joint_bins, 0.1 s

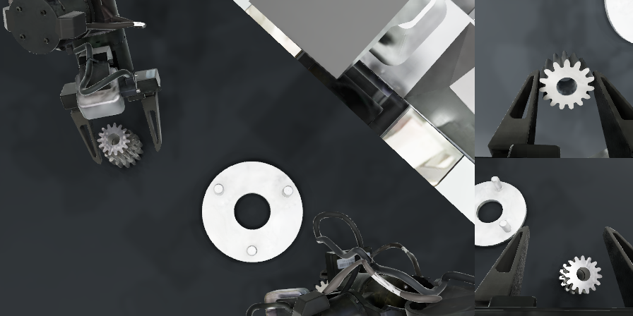R joints 34 80 -39 -29 12 -26, 337 -96 137, 49 71 -50, 82 -57 0, 63. L joints -33 83 -64 34 11 14, 296 196 97, 18 -16 -97, -65 -76 0, 42. Camera 336 82 855, -11 -11 -99, -69 72 0

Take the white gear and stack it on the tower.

136 145 129 96 130 131 172 117 145 98 144 137 112 0
